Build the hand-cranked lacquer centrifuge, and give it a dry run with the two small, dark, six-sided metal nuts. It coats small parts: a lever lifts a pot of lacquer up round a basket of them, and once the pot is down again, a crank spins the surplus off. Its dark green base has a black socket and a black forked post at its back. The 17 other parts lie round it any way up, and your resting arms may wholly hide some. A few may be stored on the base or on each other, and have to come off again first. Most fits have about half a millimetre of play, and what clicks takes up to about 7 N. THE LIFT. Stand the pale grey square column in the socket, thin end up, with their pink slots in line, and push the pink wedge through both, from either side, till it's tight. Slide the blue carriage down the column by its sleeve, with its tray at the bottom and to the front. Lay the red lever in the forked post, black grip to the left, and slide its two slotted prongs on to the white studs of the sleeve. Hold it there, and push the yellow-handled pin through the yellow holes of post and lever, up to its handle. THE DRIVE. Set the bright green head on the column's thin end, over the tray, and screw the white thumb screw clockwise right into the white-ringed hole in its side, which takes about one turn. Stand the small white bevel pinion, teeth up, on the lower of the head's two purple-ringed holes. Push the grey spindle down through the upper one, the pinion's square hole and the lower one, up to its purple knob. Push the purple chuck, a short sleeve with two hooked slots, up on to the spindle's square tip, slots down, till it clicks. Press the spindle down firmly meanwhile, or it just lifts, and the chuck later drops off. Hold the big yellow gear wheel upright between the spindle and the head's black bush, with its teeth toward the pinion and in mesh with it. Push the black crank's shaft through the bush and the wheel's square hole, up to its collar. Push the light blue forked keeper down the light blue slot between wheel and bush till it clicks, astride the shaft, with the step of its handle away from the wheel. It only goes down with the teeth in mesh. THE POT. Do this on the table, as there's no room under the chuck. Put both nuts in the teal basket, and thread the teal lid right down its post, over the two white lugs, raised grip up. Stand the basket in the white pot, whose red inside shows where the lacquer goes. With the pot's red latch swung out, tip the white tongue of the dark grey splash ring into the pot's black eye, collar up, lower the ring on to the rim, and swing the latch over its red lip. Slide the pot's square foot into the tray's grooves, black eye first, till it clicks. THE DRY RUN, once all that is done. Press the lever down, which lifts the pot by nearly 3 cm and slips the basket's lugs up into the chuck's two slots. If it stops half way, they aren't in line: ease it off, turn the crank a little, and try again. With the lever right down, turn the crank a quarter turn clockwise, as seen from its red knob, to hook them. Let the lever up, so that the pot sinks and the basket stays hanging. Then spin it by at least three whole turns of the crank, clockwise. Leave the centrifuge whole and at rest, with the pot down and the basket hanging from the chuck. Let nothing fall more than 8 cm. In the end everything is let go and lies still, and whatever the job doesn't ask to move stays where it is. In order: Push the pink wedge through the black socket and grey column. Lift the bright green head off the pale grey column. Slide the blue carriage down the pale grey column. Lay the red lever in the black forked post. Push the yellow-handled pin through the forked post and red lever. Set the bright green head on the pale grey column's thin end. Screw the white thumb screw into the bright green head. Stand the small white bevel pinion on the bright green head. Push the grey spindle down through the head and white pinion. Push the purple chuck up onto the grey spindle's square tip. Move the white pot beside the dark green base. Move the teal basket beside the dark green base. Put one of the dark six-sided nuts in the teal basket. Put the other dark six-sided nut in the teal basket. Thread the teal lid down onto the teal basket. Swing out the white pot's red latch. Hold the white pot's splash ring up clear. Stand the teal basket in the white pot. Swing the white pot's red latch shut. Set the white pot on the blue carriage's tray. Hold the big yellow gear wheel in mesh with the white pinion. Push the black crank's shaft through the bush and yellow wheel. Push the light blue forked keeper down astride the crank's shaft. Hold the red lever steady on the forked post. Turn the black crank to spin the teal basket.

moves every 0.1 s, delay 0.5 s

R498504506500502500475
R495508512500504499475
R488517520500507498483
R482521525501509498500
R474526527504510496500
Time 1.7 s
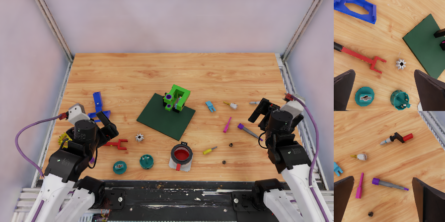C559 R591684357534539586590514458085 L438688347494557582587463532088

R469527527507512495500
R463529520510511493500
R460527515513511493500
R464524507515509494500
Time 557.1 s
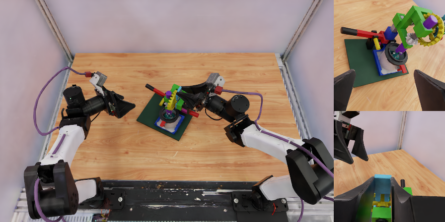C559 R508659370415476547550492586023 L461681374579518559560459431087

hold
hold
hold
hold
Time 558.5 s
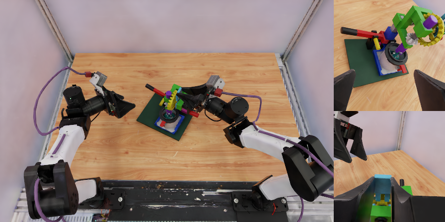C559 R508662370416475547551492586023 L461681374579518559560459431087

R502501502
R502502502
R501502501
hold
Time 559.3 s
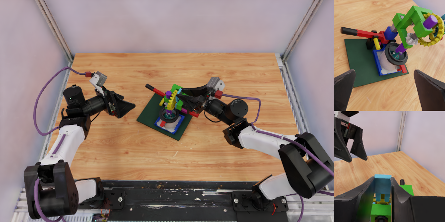C559 R508662370416473547550492586023 L461681374579518559560459431087

R504504502
R503506502
R501506500
R499504498
R499504498
R499504498
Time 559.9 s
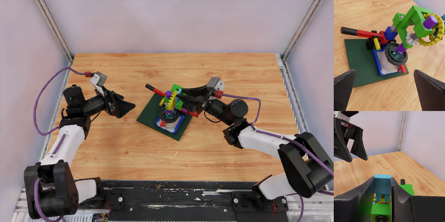C559 R508663370416473548551493586023 L461681374579518559560459431087

R498504498
R498504499
R499504499
R499504499
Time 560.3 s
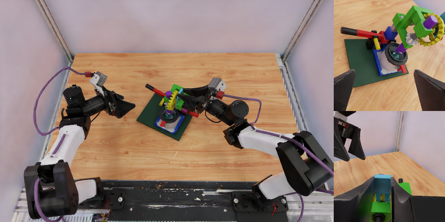C559 R509663371417472548552493585023 L461681374579518559560459431087

R499504500
R499504500
R499504500
R499504500
R500504500
R500503500
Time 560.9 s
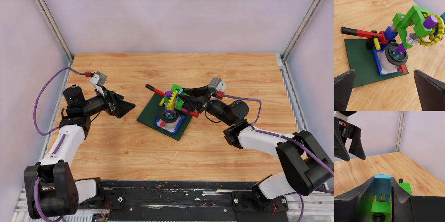C559 R509663370416472547551492586023 L461681374579518559560459431087

R500503500
R500503500
R500503500
R500503500
R500503500
R500503500
R500503501
R500503501
R500503500
R500503501
R500503501
R500503500
R498499499498500500490
R497496498
R497492498
R497489498498499501490
R497489499
R497489500
R497489500
R497489500
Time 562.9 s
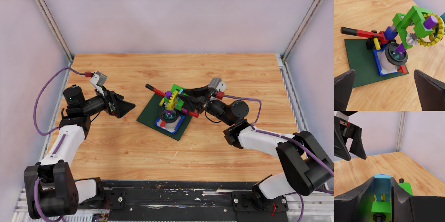C559 R509664370416473547551493586023 L461681374579518559560459431087

R497489500
R497489500
R498489499
R498489498
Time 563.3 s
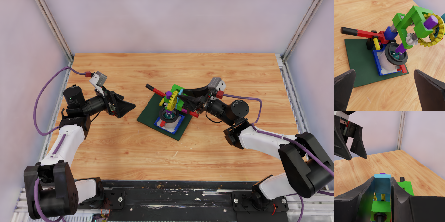C559 R509664370416474547551494586023 L461681374579518559560459431087

R498490498
R499490498503500502490
R500489499504500502490
R502486500505501503490
R502486500505501502490
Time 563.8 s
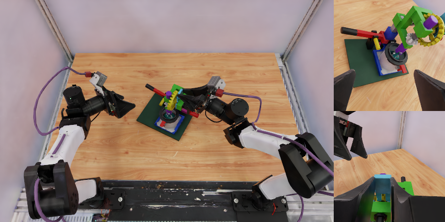C559 R509663370416475548550496586023 L461681374579518559560459431087

R502486500505501502490
R502487500505501502490
R502489499504501502490
R502492500504501502490
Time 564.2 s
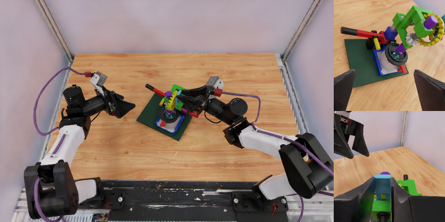C559 R508665370415477548549497587023 L461681374579518559560459431087

R501496500
hold
hold
R500503502
R500504502
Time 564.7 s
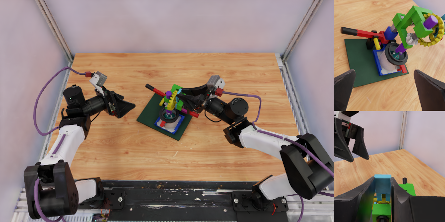C559 R508661370416473547550495587023 L461681374579518559560459431087

R500505501
R500504501
R500504501
R501507501498500499490
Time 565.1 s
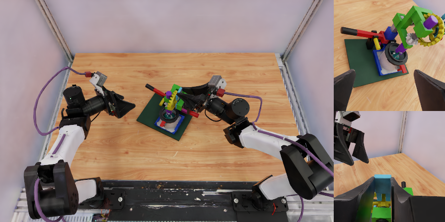C559 R508660370416472546550494586023 L461681374579518559560459431087

R501510502497500499490
R502511502497500499490
R502511502497500499490
R502511501497500500490
R502510501497500500490
R502510501497500500490
R502511501497500499490
R502511501496500499490
R501510500496500499490
R501507500497499499490
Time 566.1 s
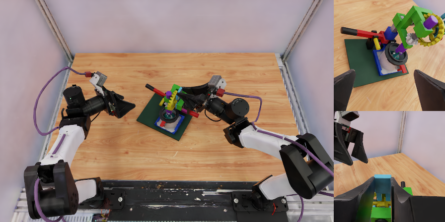C559 R508660370416471547550494586023 L461681374579518559560459431087

R500505500
R500503500
R500503500
R500502500
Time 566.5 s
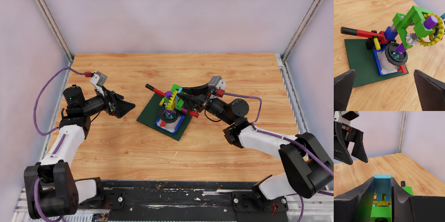C559 R508662370416472547550495586023 L461681374579518559560459431087

R500502500
R500502499
hold
hold
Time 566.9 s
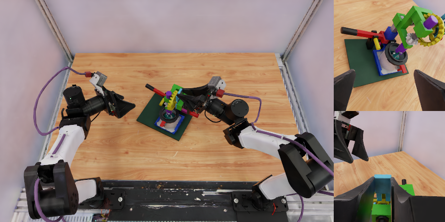C559 R508662370416473547550496586023 L461681374579518559560459431087

hold
hold
hold
hold
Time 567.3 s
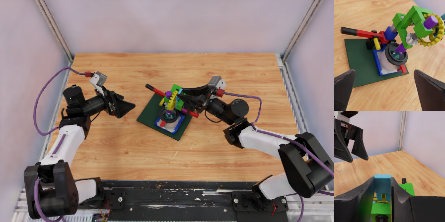C559 R508663370416474547550496587023 L461681374579518559560459431087

R500500500
R501502501500501501490
R501503501
R501504501
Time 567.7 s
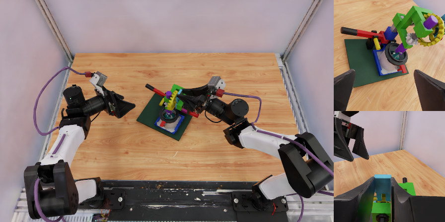C559 R508663370416474547549496587023 L461681374579518559560459431087

R500501501
R500501502
R500501502
R500501502
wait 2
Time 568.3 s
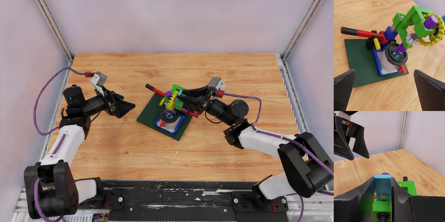C559 R508664369416474547549496587023 L461681374579518559560459431087

R501498501
R501498501
R501497501
R500498501
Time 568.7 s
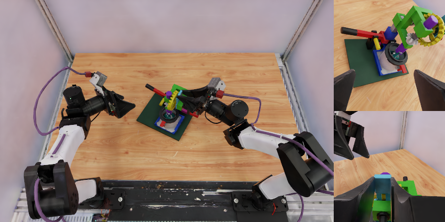C559 R508665370416474547549497587023 L461681374579518559560459431087

hold
hold
hold
R499506500499500499490
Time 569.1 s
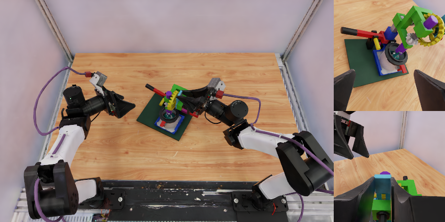C559 R508665370416474547550497587023 L461681374579518559560459431087

R499513501497500498490
R499519501496500497490
R499524501494500496490
R499524501495499497490
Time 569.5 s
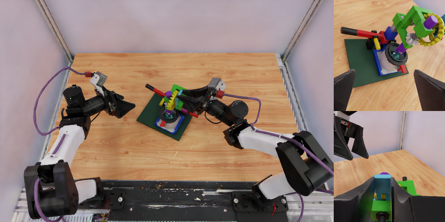C559 R509664370416473547550497587023 L461681374579518559560459431087

R499522500496499497490
R499523500497499498490
R499528499497499497490
R499533498494499495490
R499542498489498492490
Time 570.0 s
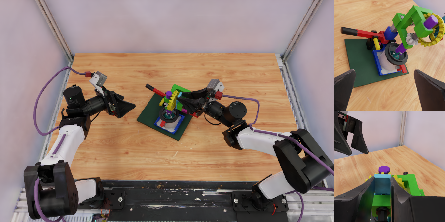C559 R508669370416477549550499587023 L461681374579518559560459431087

R498552498483498489490
R498562497479498487490
R498546499485498490490
R498528500491499494490
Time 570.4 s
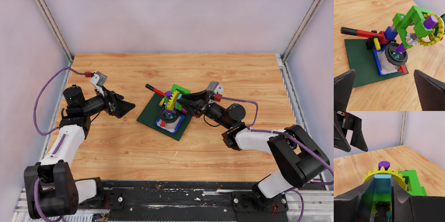C559 R509671370416473548550498587023 L461681374579518559560459431087

R499512500497499497490
R500498500501500500490
hold
hold
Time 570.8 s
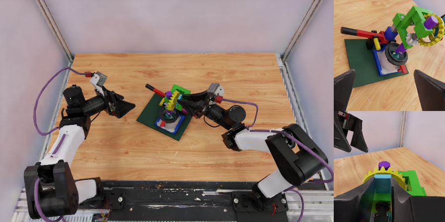C559 R509671370416473548550498587023 L461681374579518559560459431087

hold
hold
R499500500501500499516
R499500500501500499516
R499500500501500499514
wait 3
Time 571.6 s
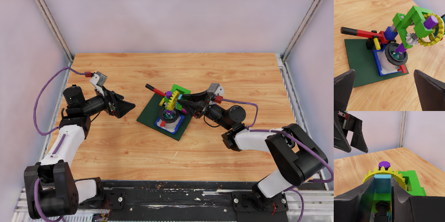C559 R509671370416473548550498586024 L461681374579518559560459432087

hold
hold
hold
hold
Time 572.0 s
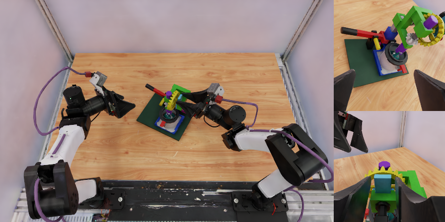C559 R509671370416473548550497586038 L461681374579518559560459432087

hold
hold
hold
hold
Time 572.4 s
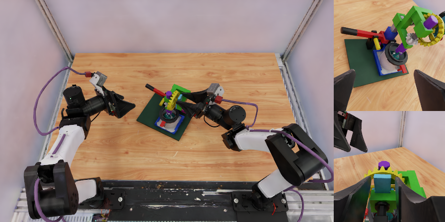C559 R509671370416473548550497586038 L461681374579518559560459432087

R508501493499498500506 L500501507494495498460
R515503486498497499506 L500502514488491496460
R530506480498498497505 L501505525479484494469
R541507477499500495500 L502507532473479492500
R549519479497502490500 L504512539466473489500
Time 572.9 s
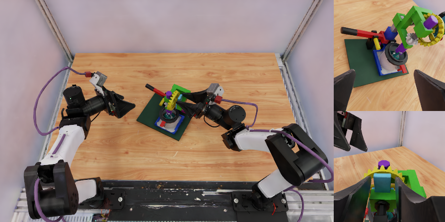C559 R509672370416473548550497586038 L461681374579518559560459432087

R550532482494503484500 L504518543461467487500
R536545480489499483500 L505525547458461486500
R522551476485494483500 L505529548457456486500
R499547481486492488500 L505531544461454488500
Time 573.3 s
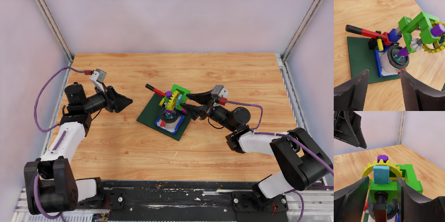C559 R517672367417475550552496585043 L461682380573523564565447445046

R485540488488492492500 L503532541465454490500
R480532494491494495500 L502531535471456493500
R480527497493495497500 L502529532477459495500
R489515500497498498500 L505528526484469497500
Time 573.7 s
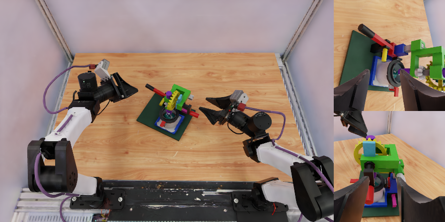C559 R531677363417488555556492582043 L466689395554545571567426496046

R495506501 L509527522490478498500
R498498501 L508523516494486499500
R498496500 L507518513497491500500
R498496500 L504507510500495500500
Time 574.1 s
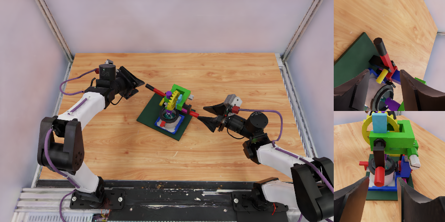C559 R527686361413497550550497587043 L469698405533562571557427537046

R498496499 L503498509502497500500
R498496499 L502493508503498500500
R499497500 L502492508504498501500
L502493506503499501500
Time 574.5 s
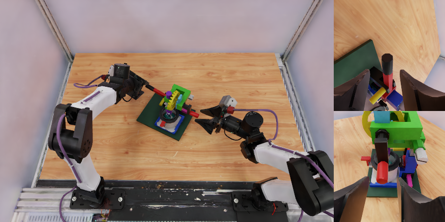C559 R526689361413500550550498587043 L472708409523570568549432554046

L502494506503499501500
L502494505503499500500
L501496504
L500499502
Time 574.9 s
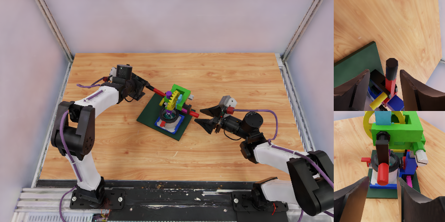C559 R526688361413498550550497587043 L472709410521571568547432556046

hold
hold
hold
L500502499
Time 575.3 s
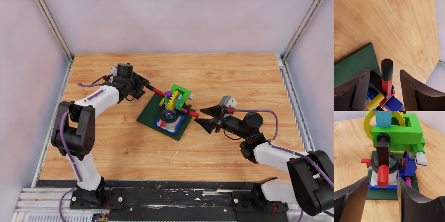C559 R526688361413498550550496587043 L472707411520569569547431555046

L500502499
L500502499
L500502499
L500502499
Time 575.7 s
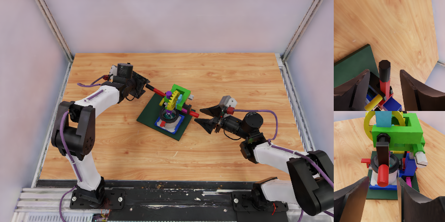C559 R526688361413498550550497587043 L472707412520568570547430554046

L500502499
L500502499
L500501499
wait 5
R496502501499499500489 L503504501500501500488
R493504503499499500489 L505507503500501500488
R493503504500500500491 L505507503500501500491
R492499504 L505506504
R492494505503501502500 L505502505
R493493506504501502500 L505500506
R492494507503501502500 L506501507
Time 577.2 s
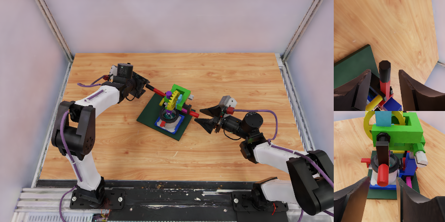C559 R525689362413499549549498587034 L472708412520569570547431555035

R492494507503501502500 L506501508
R492493507503501502500 L506500509
R494492505503501502500 L505497508
R497492504503501502500 L503495507
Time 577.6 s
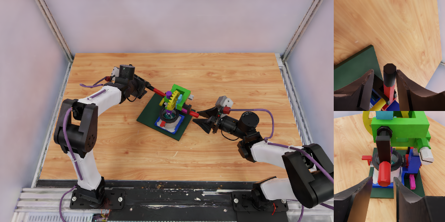C559 R523692362413501549549499587033 L474711412520570569548432555034

R498491503503501502500 L501493506
R498492503503501501500 L500493506
R498492502503501501500 L500493506
R498493502 L500494505
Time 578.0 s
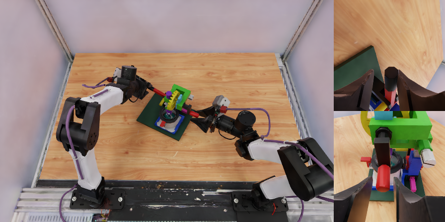C559 R521692363413501548548499587033 L475713413521570568548432555034

R499494501 L500495504
R500495501 L500498502
R500496501
R500497500
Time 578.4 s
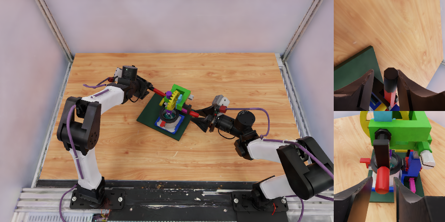C559 R521692364413500549549498587033 L476713413521569569548431555034

R500498500
hold
R500499500500500500473 L500500499500500500472
R500499500500500500473 L500500499500500500472
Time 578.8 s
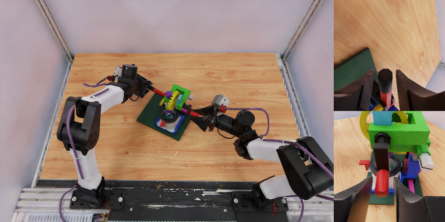C559 R521691364413499549549498587033 L475712414521568570547431554034

R500499500500500500482 L500501499499500500482
R500499499500500500490 L500500499500500500490
R500499499500500500490 L500501499500500500490
R500499500500500500490 L500500499500500500490
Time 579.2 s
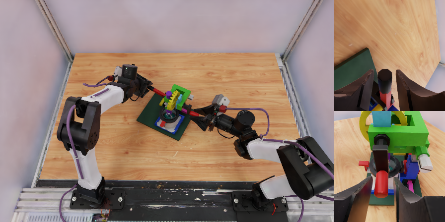C559 R521691364413498549549497587024 L475712414521568570547430554025

hold
hold
hold
hold
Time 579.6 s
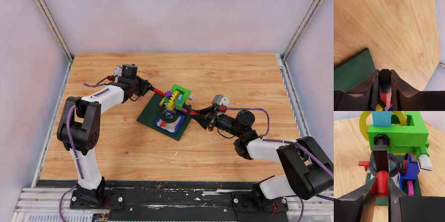C559 R521691364413498550550497587016 L475712414521568570547430554018

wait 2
R499501498
R497503496
R496502493
R495501491
R496500490
R496499489
R498500490
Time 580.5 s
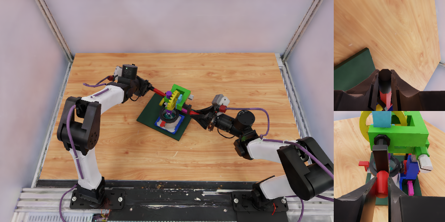C559 R520690364413499550550497587016 L476712414521568570547430554018

R499501492
R500502493
R500502494
R500502493
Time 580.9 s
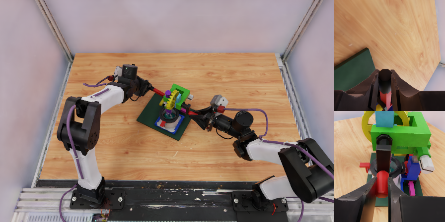C559 R519690363414499551551497586016 L476712414520568570547430554018

R500502493
R500502494
R500502496
R500502499
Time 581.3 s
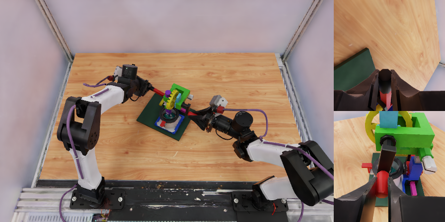C559 R519690363414499551551498586016 L476712414521568570547430554018

hold
hold
hold
hold
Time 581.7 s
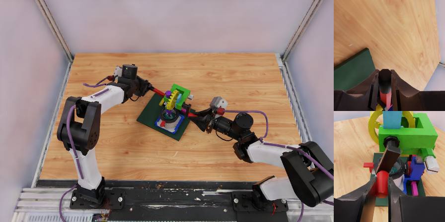C559 R519690361413498550550497586016 L476712414521568570547430554018

R500502501
R500502501
R500502501
hold
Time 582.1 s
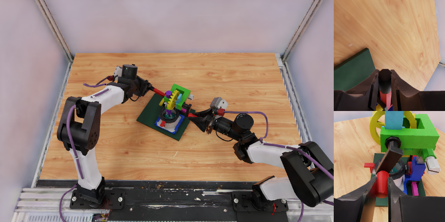C559 R519689361413498550550497587016 L476712414521568570547430554018

hold
hold
hold
R500501499498501499490
R499500498
